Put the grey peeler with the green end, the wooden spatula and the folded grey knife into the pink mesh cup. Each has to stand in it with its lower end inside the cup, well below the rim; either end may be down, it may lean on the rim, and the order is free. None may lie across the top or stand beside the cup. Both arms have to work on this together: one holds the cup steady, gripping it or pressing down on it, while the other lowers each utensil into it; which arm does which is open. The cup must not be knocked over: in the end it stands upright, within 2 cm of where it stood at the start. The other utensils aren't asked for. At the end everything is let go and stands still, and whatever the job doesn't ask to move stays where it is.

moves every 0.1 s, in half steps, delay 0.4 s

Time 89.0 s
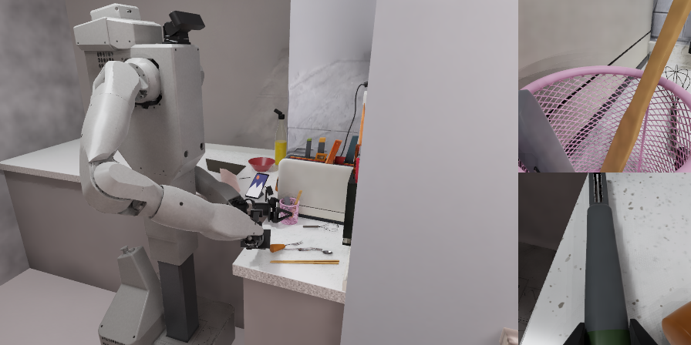C520 R500671527511565575599494490025e406587445 L533668585600506506506500400082e394633641

R542412514471478481490
R546414524471478479490e550478505
R547416533471478479490e557482512
R547424543473478481490
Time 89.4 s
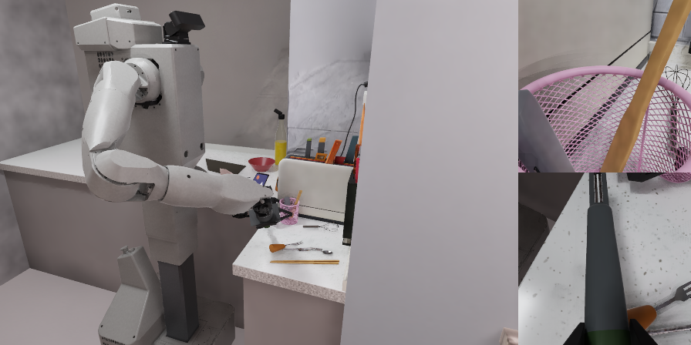C520 R507653527511578561598480508025e412579442 L533668585600506506506500400082e394633641

R542432548471478483490
R549432555471478479490
R548436561471476479490
R541448566473478481490
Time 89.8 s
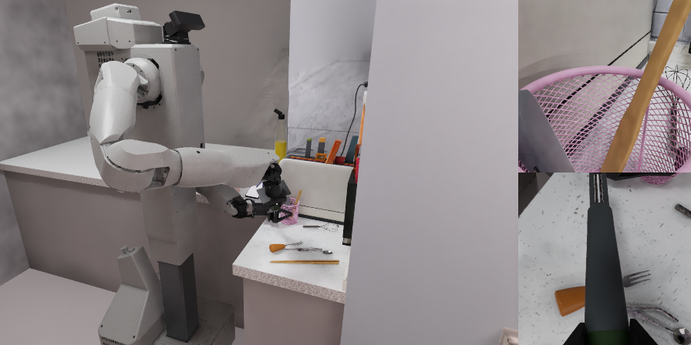C520 R515638531514588545592472528025e421573443 L533668585600506506506500400082e394633641

R535454567473480483490
R522468549484486489490
R521472552484484487490e551494535
R521476554476482486490e557494545
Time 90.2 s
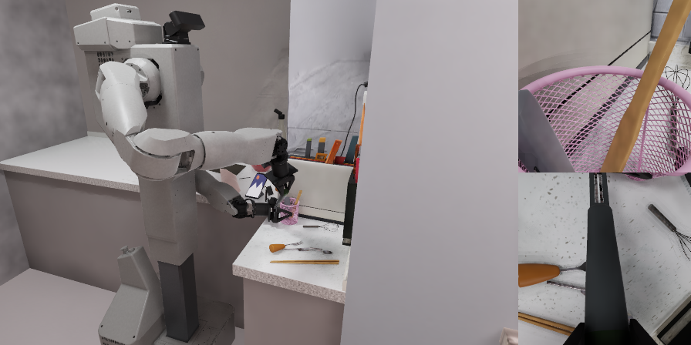C520 R524628540520594527582469548025e436568448 L533668585600506506506500400082e394633641

R513482551484486489490
R511480565484484489490
R514480559476484486490
R511482551482488489490e543500544
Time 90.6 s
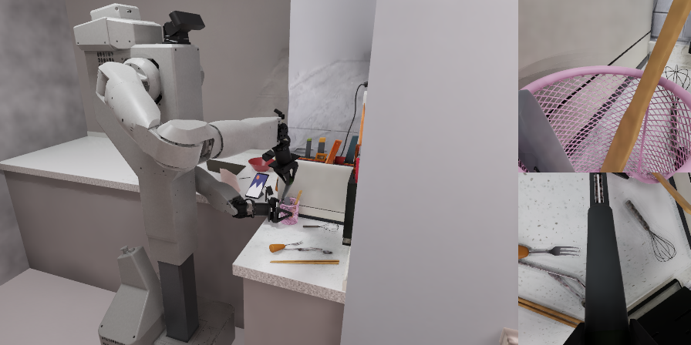C520 R528622549527595514573470561025e448565455 L533668585600506506506500400082e394633641

R506482560486486487490e536512547
R502494549484488489490
R496502548483488493490
R501492541489490494490
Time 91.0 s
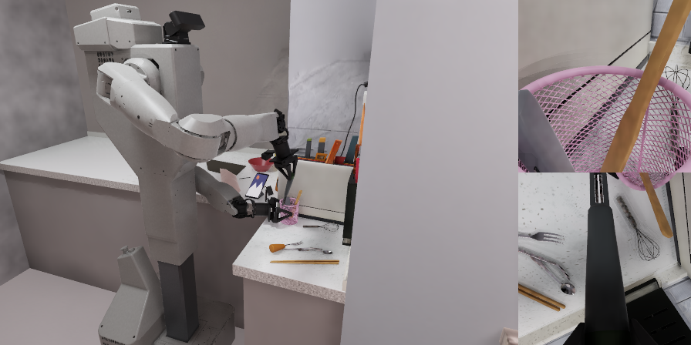C520 R531620560534594503564475573025e458563464 L533668585600506506506500400082e394633641

R507484532491492492490e517510529
R504490521489494492490e512516524
R496502524491494494490
R490506523492494499490
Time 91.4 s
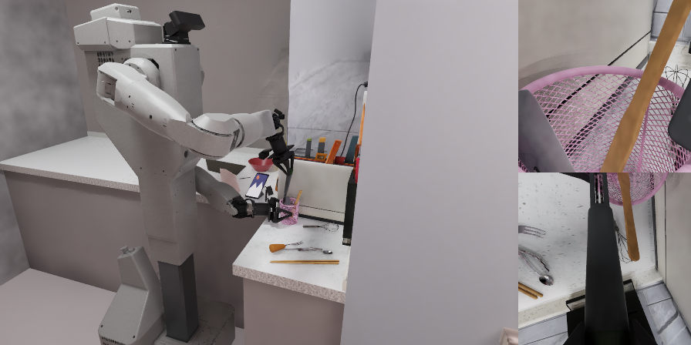C520 R530620569539592497555479581025e465564472 L533668585600506506506500400082e394633641

R497496520494494497490
R499494516495494495490
R500494514493494495490e507508516
R498496512492496497490e505510515
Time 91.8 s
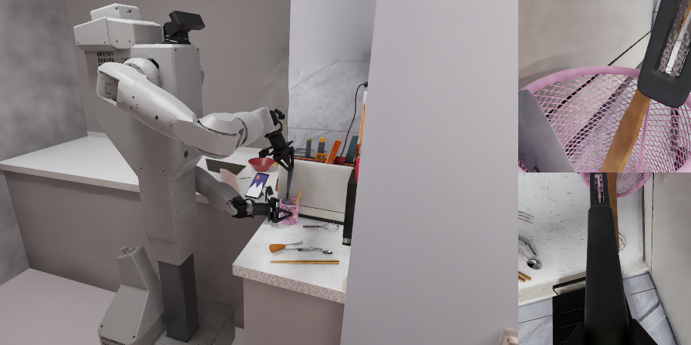C520 R531618573544589492551482584025e468565476 L533668585600506506506500400082e394633641

R496500511
R497498506
hold
hold
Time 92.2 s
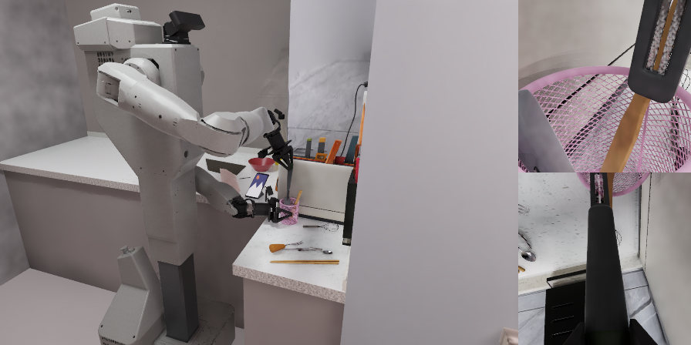C520 R531617576548587490548484586025e470565479 L533668585600506506506500400082e394633641

hold
R502520502
R501542504
R499566504
R497576506e478562512
R499564504e476564512
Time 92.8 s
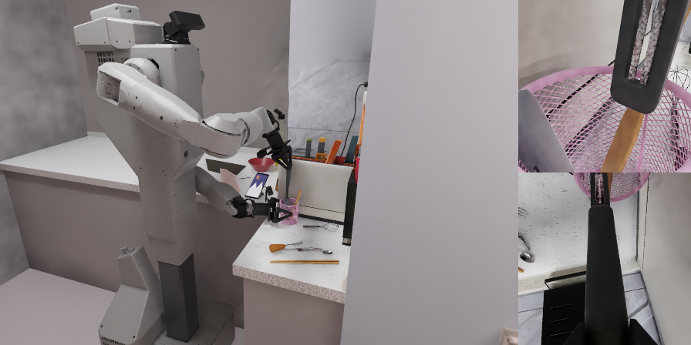C520 R530618577548587489547485587025e470567480 L533668585600506506506500400082e394633641

R495558505
R495548505
R502534502e480540509
R502528502e476544508
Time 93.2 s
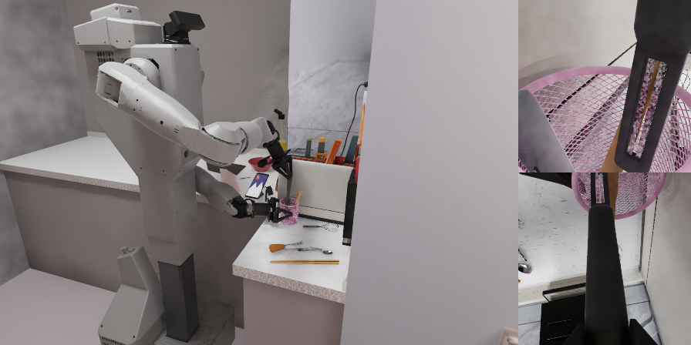C520 R531629577548587489547485587025e468573482 L533668585600506506506500400082e394633641

R495530503
R492530501
R498518500
R502512498e483528505
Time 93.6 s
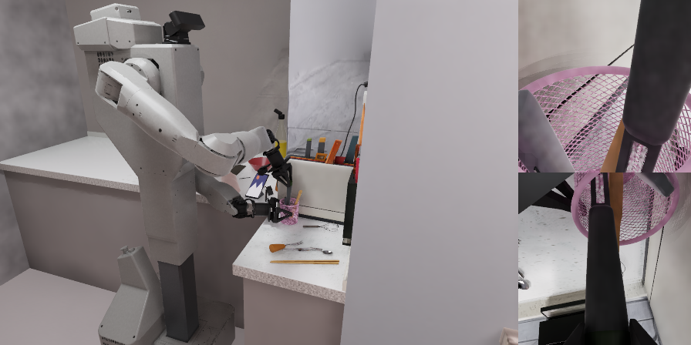C520 R532637578549587489547485587025e465581484 L533668585600506506506500400082e394633641

R504512501e481534507
R496522501
R492524499
R498508498
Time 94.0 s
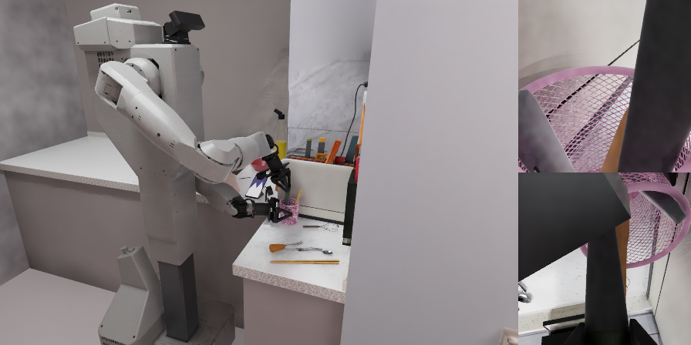C520 R530642578548587489547485587025e462586485 L533668585600506506506500400082e394633641

R498506498e494510501
R498506498e494508501
R496508499
R498506498
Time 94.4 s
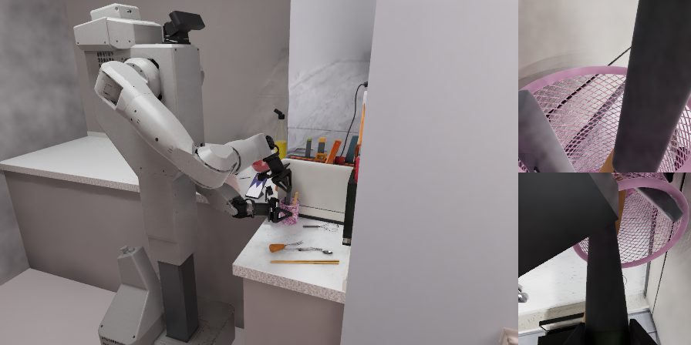C520 R531643578548587489547485587025e460589486 L533668585600506506506500400082e394633641

R498506498
R498504498
R498504498
R498504500500500500515
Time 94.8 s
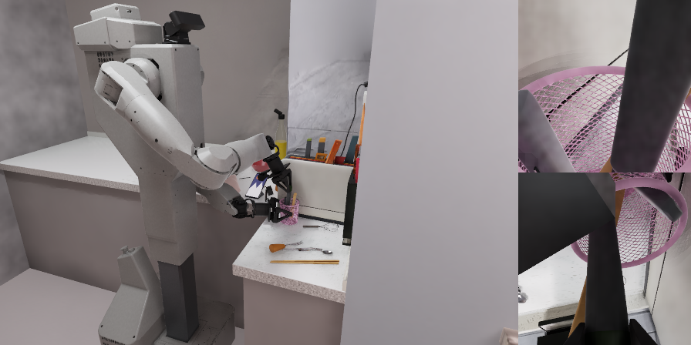C520 R531643578548587489547484587025e459590486 L533668585600506506506500400082e394633641

R498504500500500500515
R498504498500500500513
R502494500
R504492501
R504494503
R502496502
R491476505
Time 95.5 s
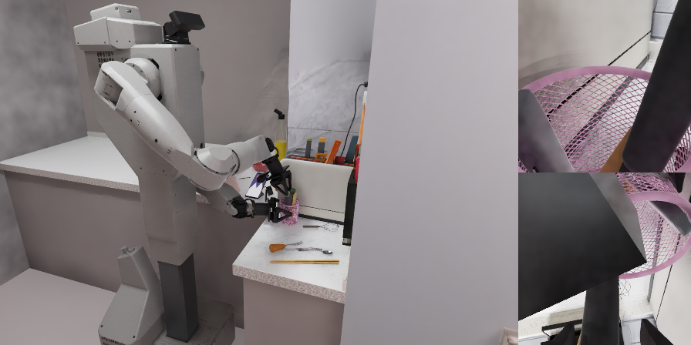C520 R530645578547587489547486587037e459591486 L533668585600506506506500400082e394633641

R481458507
R474440508500500500511 L500500500500500500514
R474432508500500500511 L500500500500500500508
R481448505500500500506 L500500500500500500506
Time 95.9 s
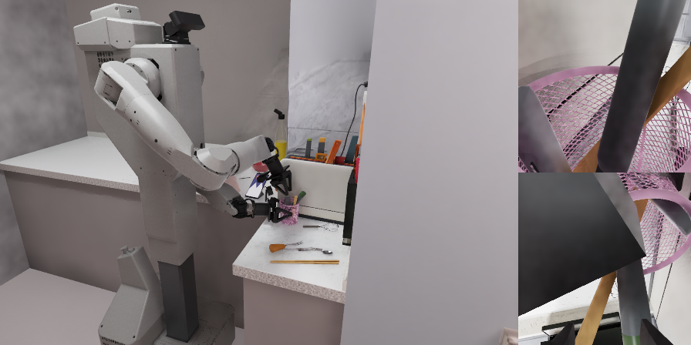C520 R530645578548587489547485587037e459590486 L533668585600506506506500400082e394633641

R483446505 L488498498500506500500
R479440502 L478498498500512500500
R483448503 L480498499500510500500
R489452504e522458490 L459498513500516500500
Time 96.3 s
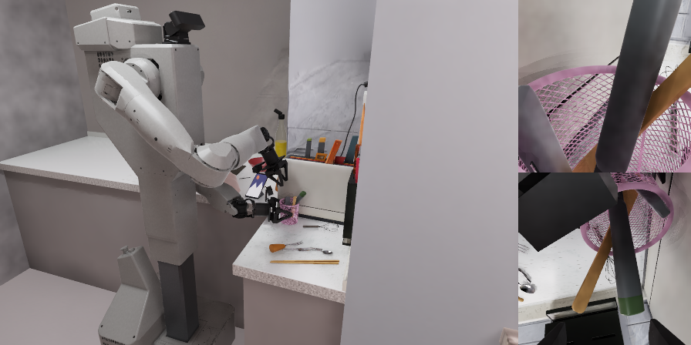C520 R525633580548587489547485587047e461588485 L533668585600506506506500400088e394633641

R490458500e524450488 L447488513500524500500
R494458497 L447488515502522498500
R500472500 L458492519502514500500
R500492500e513472494 L467488513500510500500
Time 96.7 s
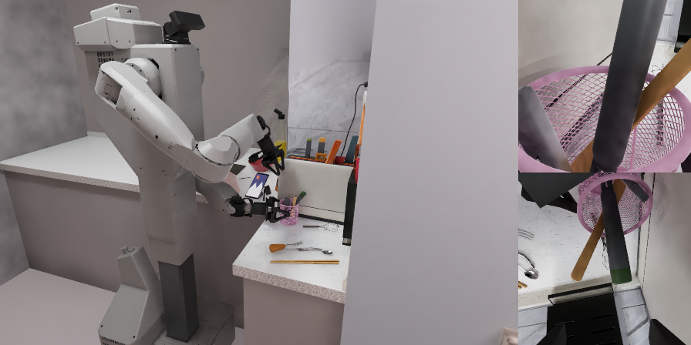C520 R522623581547587490547485587048e463583484 L530667584600506500500499400088e392632645

R496504499e513470494 L474482508500508500500
L479486504500506500500
R506492501 L483488505
L485490505500504500500
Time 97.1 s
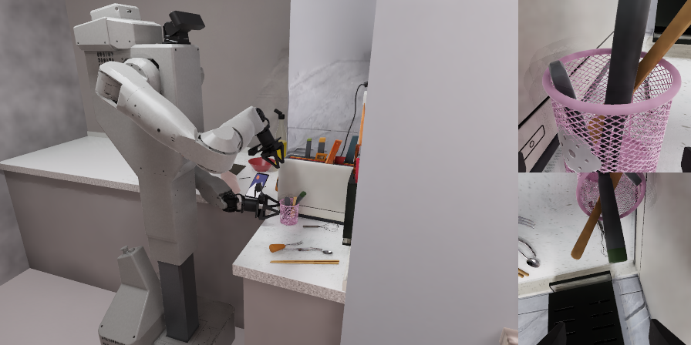C520 R521617580548587489547485587048e466577482 L520666587599507488487500401088e386628656

Re509478495 L483494505
Re511474496 L484496507502506500500
R502496498 L485494505
R506492503 L489494504
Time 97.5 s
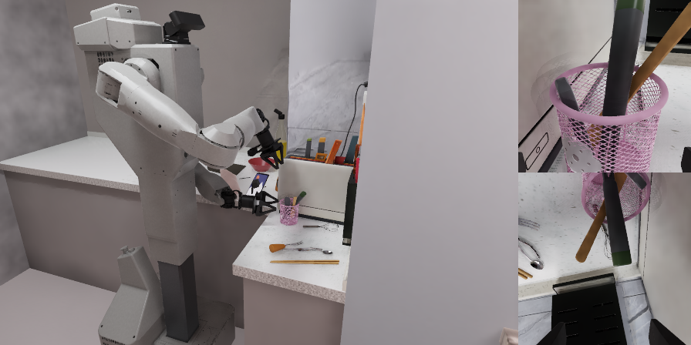C520 R521617580547587489547485587048e468573482 L518662587599506484484499401088e384626660

L494498501
R498504502
hold
hold
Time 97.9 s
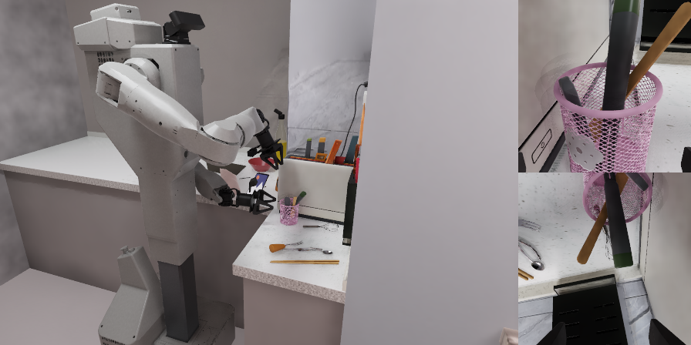C520 R520617580547587489547485587048e468571481 L515661588598506482482500402088e383625663

hold
hold
hold
hold
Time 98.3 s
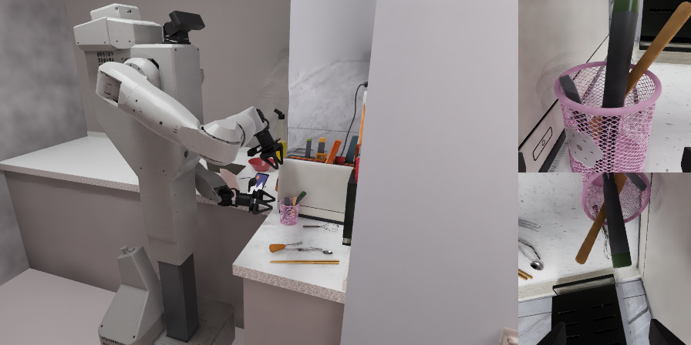C520 R520617580547587489547486587048e469571481 L515661588598506482482500402088e382625663

hold
hold
hold
hold
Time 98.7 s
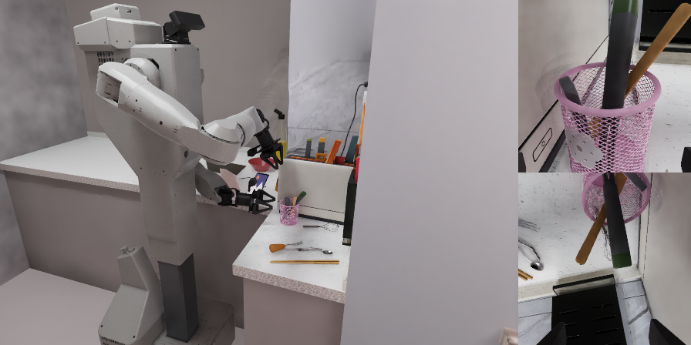C520 R520617580547587489547486587048e469571481 L515661588598506481481500402088e382625663

hold
hold
hold
hold
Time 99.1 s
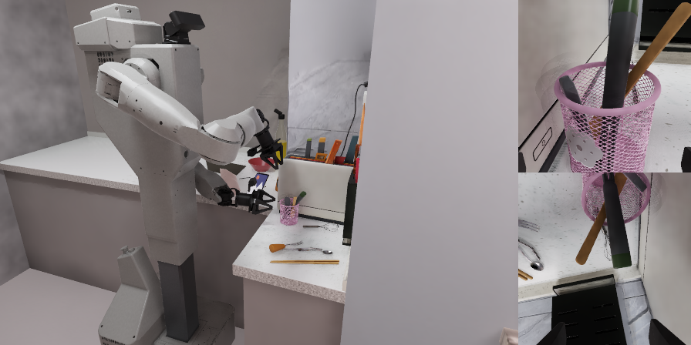C520 R520617580547587489547486587048e469571481 L515661588598506481481500402088e382625663

hold
hold
hold
